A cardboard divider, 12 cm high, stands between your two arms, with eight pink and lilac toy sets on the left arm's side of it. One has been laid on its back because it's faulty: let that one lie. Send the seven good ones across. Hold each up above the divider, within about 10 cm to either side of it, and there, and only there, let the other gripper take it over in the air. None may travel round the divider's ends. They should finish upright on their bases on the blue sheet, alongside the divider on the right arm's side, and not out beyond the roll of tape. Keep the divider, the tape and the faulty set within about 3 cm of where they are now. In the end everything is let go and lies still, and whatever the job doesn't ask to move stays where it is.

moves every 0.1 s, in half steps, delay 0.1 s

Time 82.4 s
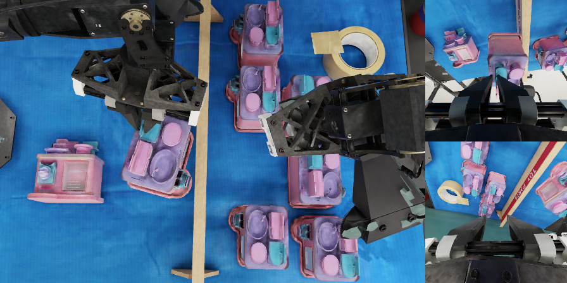C578 R529618281491596528406501466035 L487628287497595470600503498002

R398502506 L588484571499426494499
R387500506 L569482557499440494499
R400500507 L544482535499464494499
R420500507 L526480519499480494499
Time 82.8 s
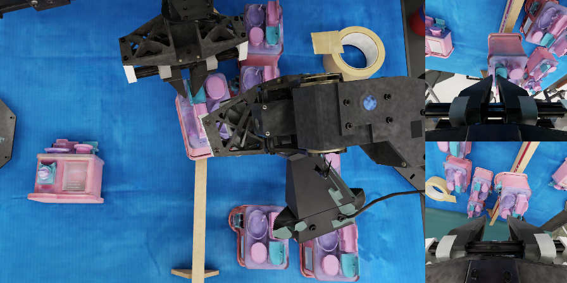C578 R513619282491596528406501466035 L497629295506596471596503529002

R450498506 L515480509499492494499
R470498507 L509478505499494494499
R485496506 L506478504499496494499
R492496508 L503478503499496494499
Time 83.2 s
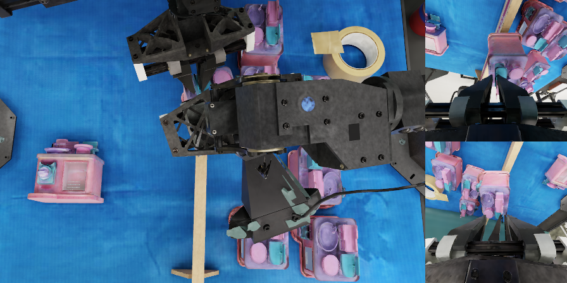C578 R507619281492596528406502467035 L498629296507596471595503532002

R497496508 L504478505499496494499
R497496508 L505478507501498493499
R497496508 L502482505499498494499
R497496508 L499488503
